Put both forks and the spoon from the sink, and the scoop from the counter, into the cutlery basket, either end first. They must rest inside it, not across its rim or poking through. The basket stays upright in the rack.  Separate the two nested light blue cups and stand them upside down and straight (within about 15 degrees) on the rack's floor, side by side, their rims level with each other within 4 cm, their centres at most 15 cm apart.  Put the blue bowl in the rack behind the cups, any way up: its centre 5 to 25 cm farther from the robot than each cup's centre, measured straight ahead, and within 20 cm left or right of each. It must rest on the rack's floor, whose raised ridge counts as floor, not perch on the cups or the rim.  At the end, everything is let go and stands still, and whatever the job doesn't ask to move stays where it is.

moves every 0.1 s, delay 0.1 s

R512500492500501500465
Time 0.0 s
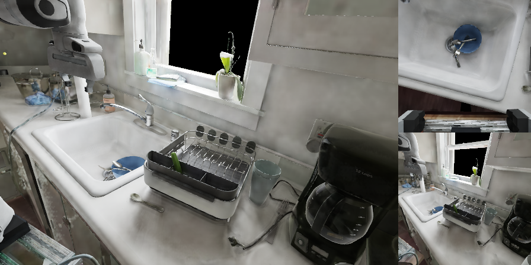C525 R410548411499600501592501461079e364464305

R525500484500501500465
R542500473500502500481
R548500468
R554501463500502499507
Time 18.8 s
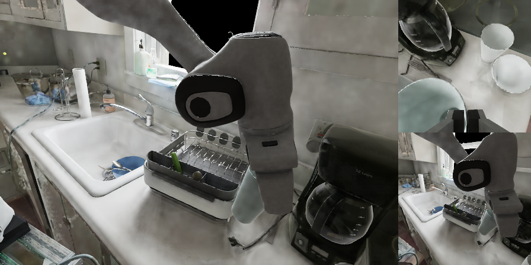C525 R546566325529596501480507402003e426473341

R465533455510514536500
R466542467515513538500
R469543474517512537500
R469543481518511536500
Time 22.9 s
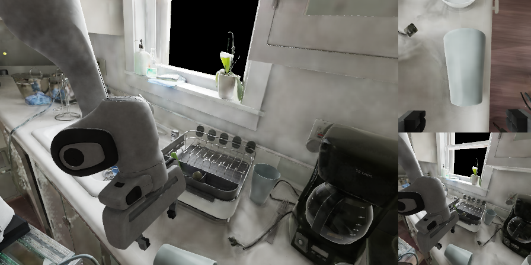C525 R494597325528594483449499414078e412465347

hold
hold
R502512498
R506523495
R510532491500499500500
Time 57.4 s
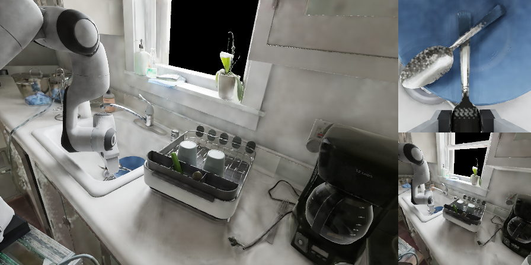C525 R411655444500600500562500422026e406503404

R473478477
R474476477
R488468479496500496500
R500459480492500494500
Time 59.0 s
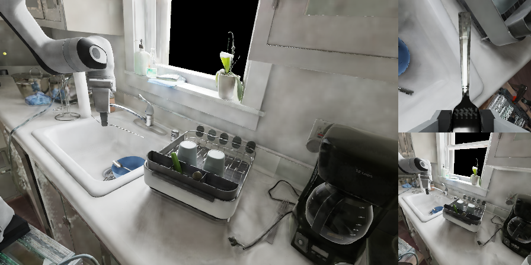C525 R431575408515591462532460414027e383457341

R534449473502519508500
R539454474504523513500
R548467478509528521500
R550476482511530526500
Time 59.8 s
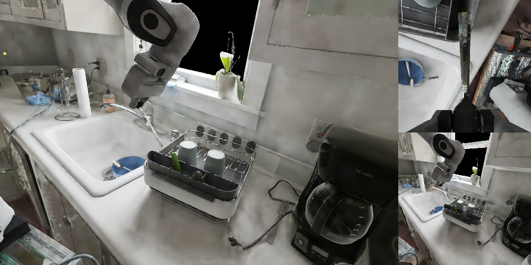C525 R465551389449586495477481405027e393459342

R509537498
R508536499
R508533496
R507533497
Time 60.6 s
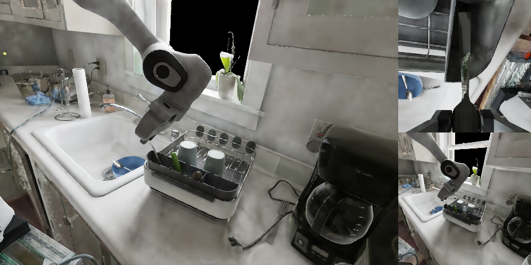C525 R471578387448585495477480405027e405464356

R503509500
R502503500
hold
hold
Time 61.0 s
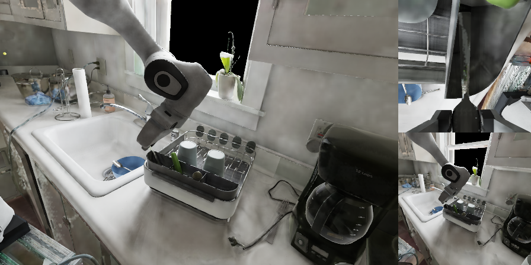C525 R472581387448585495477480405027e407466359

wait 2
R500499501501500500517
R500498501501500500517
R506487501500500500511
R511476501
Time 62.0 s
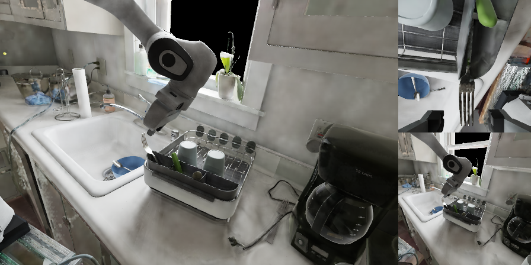C525 R475569392454589496477484404042e403463355

R462526547501496479500
R463528547502496480500
R468534541502497483500
R467539539501498486500
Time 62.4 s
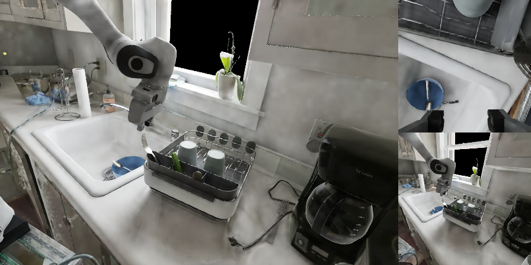C525 R461578412481598496480492402042e395461353

R468545537500498488500
R470546537500498489500
R470547535500498490500
R469546535501498490500
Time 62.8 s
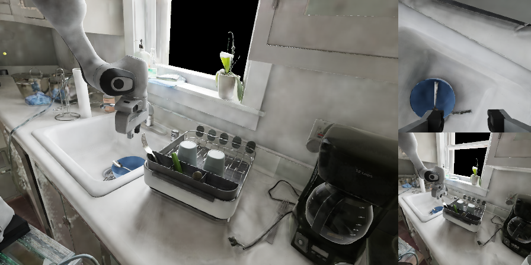C525 R447596428498600496482496402042e394465366

R469546535501498491500
R470546536501498491500
R471546536500499493500
R471547536500499494500
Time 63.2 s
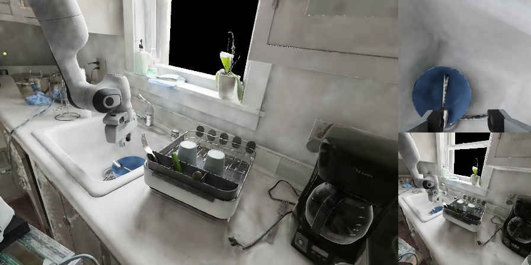C525 R433615442510599498485499401042e392475385

R473545533500500497500
R475542530
R481532523
R485525519
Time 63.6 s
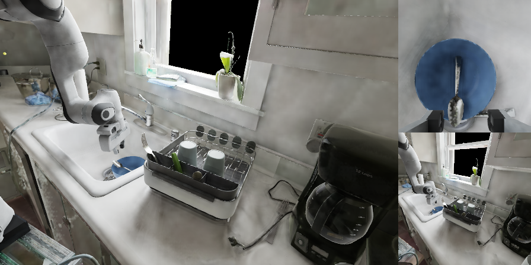C525 R421635456513599497485499401042e386490401

R493512510
R499504504
R502499500
hold
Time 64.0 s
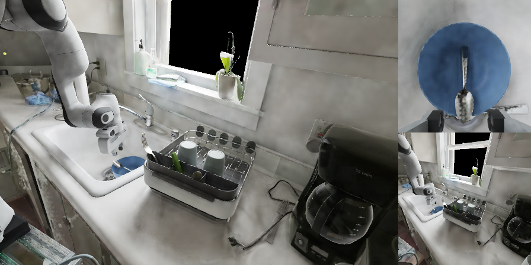C525 R419638459514599498484500401042e385495405

hold
hold
R499513501
R498526502500501500500
R498536504
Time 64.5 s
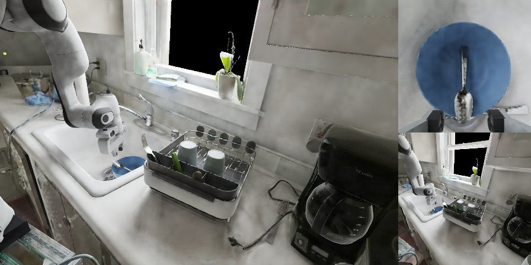C525 R419640459514599497485499401042e385496405

R499534505500502500500
R501524504
R501518503
R502517501
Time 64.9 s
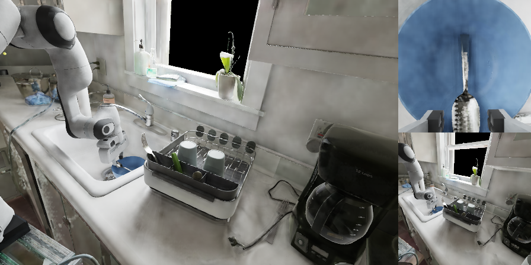C525 R418653460514599496483499402042e386507411

R503519501
R502512501
R501504502
R500498502
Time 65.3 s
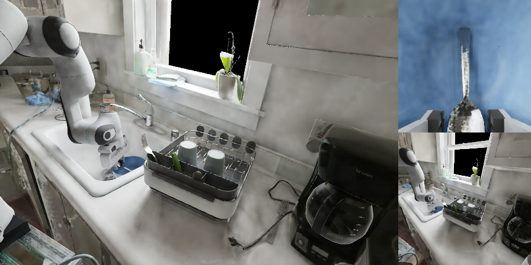C525 R419658459514599497483499402042e387512413

hold
hold
R500501500500500500495
R500501500500500500495
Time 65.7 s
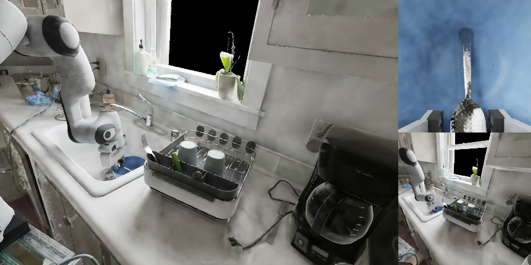C525 R419658460514599497483499402041e387512413

R500501500500500500493
R500501500500500500493
R500500500501500500495
R500500500501500500493
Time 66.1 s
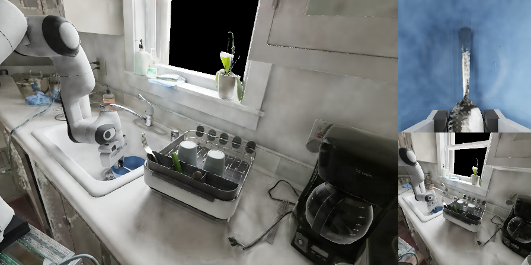C525 R419658460514599497483499402033e387512413

R500500500500500500495
R500500500500500500495
R500500500500500500506
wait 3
R500486499500500500508
R499471498
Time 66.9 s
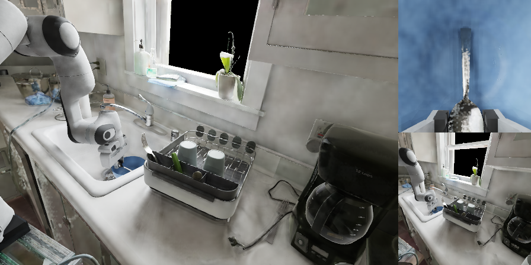C525 R419658460514599497483500402033e387510412

R500454495500500502500
R500450493500500504500
R504443492501500507500
R505436491501500510500
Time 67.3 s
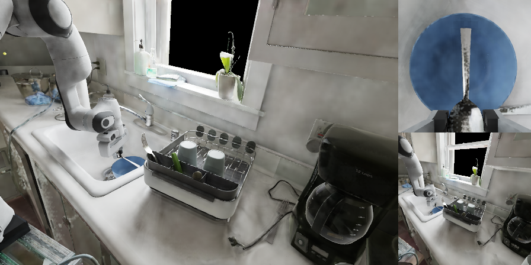C525 R419640459510599498483500402033e388496404

R506430485502500511500
R506431480502501510500
R506439469503502509500
R505443462503503508500
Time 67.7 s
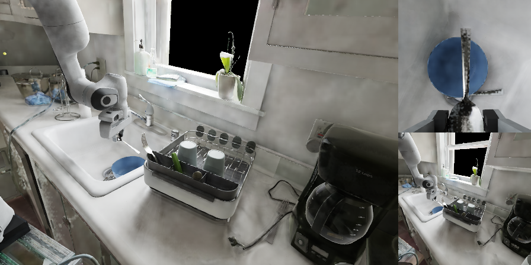C525 R422612452496600502481501402033e394475383

R507449452503505506500
R507453447503505505500
R507456445504505505500
R508456444504506505500
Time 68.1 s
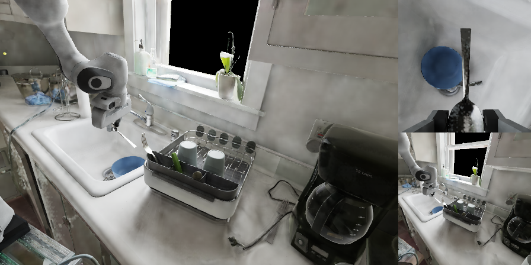C525 R425591433488599507474504404033e388461358

R508456443503506505500
R507457444503506505500
R508457444503505504500
R509456444504505504500
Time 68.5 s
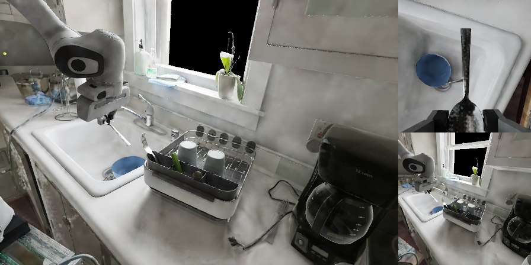C525 R430571408481597515464507407033e373458327

R517458446504506505500
R525460449504506507500
R545472463503506509500
R559480478503506511500
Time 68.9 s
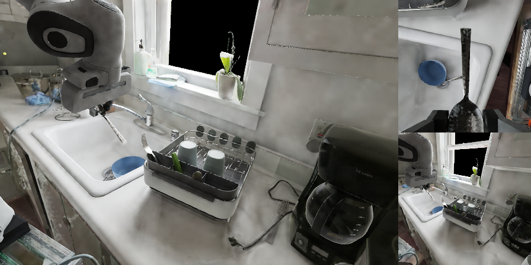C525 R438556389476594523455510411033e363462313

R567493493502505511500
R564497499503504511500
R549506503503503508500
R537515503502502505500
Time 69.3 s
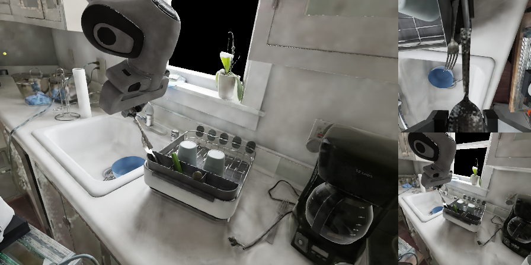C525 R463553385465589529447507415033e381458326

R522528506
R515532507
R510534502
R510534498
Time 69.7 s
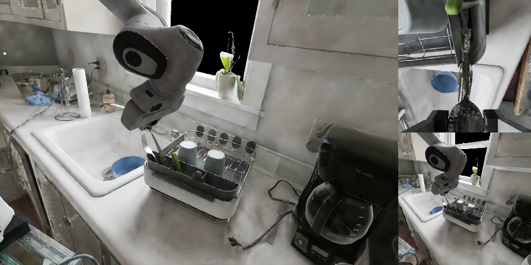C525 R473567387462587531446506416033e395459340

R509532496
R509531497
R507525497
R506520498
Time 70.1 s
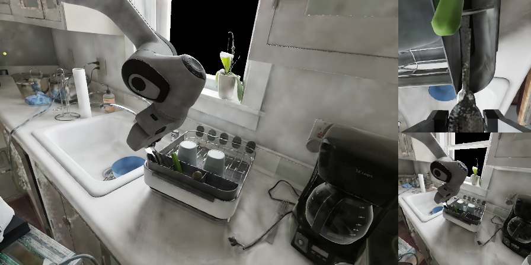C525 R476578385462587531446506416033e402461347

R503509499
R502502500
R501498500
hold
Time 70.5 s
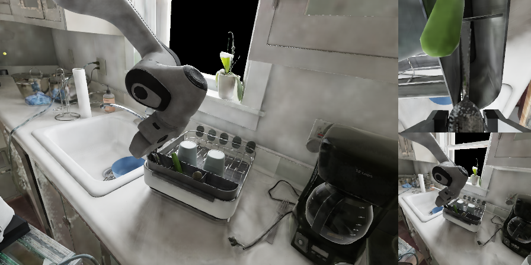C525 R477582385463588531446506416033e405463350

hold
hold
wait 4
R500499500500500500514
R500499500500500500509
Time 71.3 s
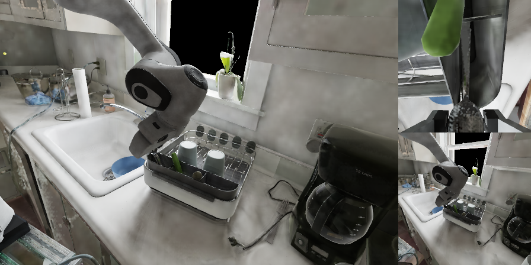C525 R477582385462587531446506416036e404462349

R504487497500500500505
R508477493
R509468499496494499500
R506469508491489498500
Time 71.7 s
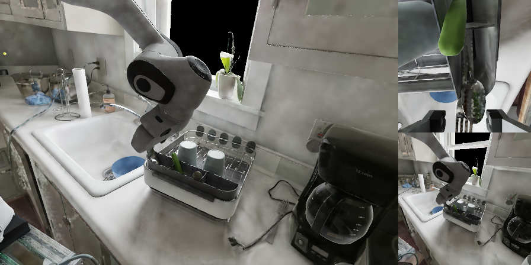C525 R480573383462588529449506414039e403462349

R497488533482480496500
R490504548478473494500
R484520557476467493500
R484521557477466492500
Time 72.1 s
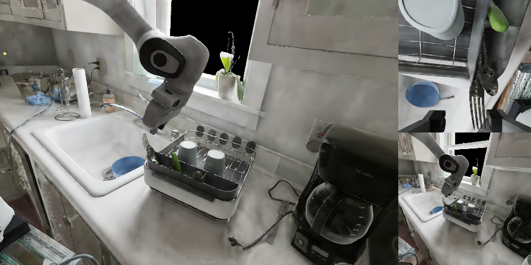C525 R476571398465593494478486403039e401463354

R477524549484465492500
R471528547490463493500
R464537538499462495500
R461541533504463496500
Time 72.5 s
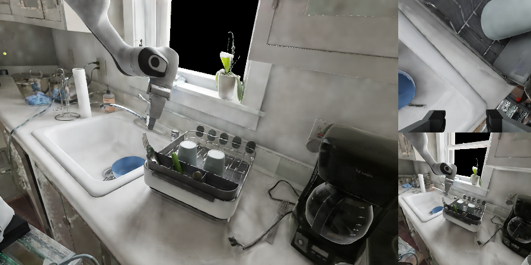C525 R465582420489592461528466410039e401467369

R458542528508464498500
R457542527509463498500
R456542529509463498500
R456544529509464498500
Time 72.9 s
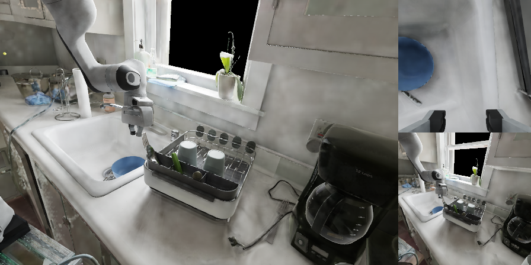C525 R447599433511595472572472436039e397469375

R458544530508467499500
R460545530507470499500
R463547530506477499500
R465549531505483499500
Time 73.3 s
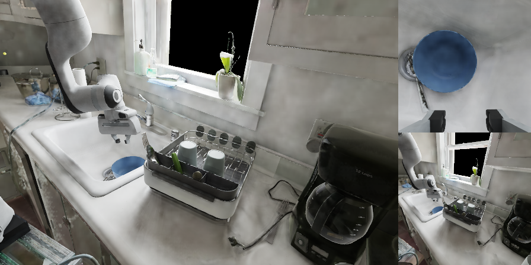C525 R429617445522597491593477473039e395477386

R471548530502491499500
R475547529501497499500
R481537524
R485530519
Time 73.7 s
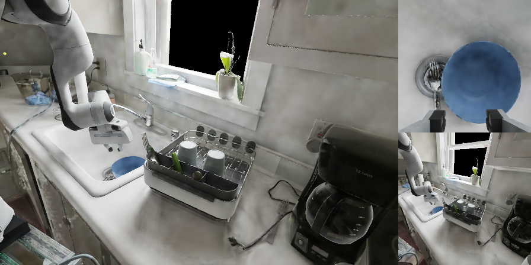C525 R415638458523597497596476484039e391492402

R494514508
R499504503
R502499499
hold
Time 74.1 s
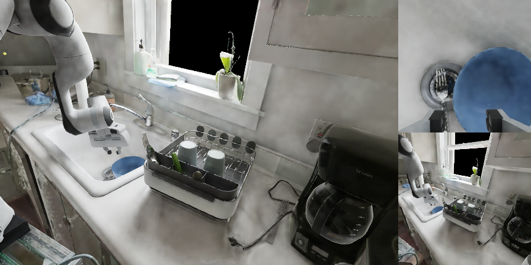C525 R414641461523597497596476484039e389497405

R500501498
hold
hold
R497515499500500500487
R494528499500500500487
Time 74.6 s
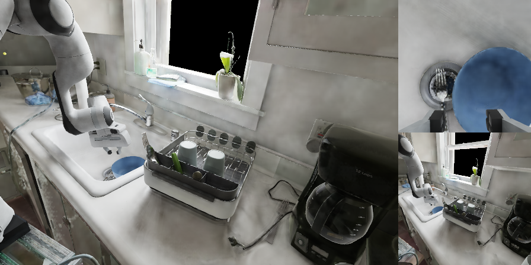C525 R414642460523597496596476484036e389498406

R495537500500500500493
R499534502500500500508
R504527502
R506526501
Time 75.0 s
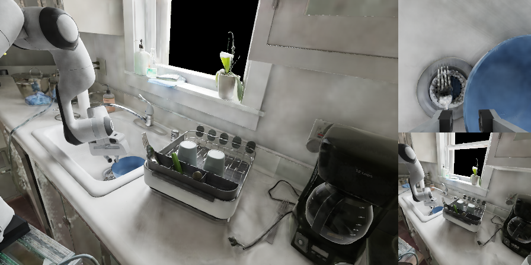C525 R412655460523597496596477484025e388508411

R504516500
R502505501
R500497501
hold
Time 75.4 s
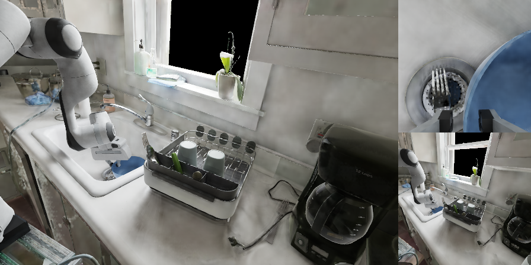C525 R414660460523597496596477484025e389513413

R499501498
hold
hold
R500501501500499500491
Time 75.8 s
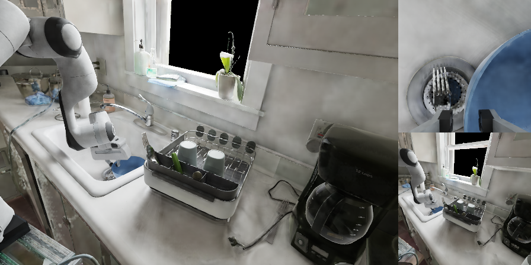C525 R413660460523597496596477484025e389513413

R500501501500499500491
R500501501500500500486
R501500500500500500492
R501500500500500500495
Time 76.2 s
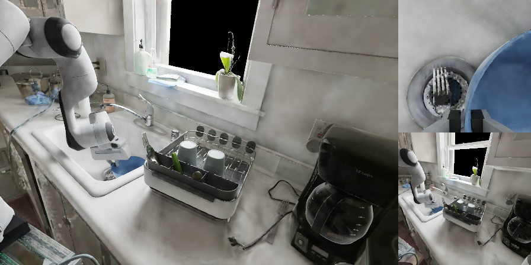C525 R413660460523597496596477484004e388513413

hold
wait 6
R500486498
R499472497
R500457493
